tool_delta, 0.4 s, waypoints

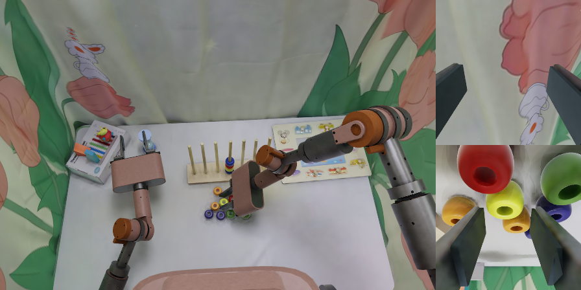R -7 1137 404, -58 82 -3, 5 0 -100, 33. L -277 996 555, -22 0 98, -98 0 -22, 59. Camera 1171, -2 88 47, 100 2 0

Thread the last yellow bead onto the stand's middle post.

R507500510500500500500 L503498499500500499501
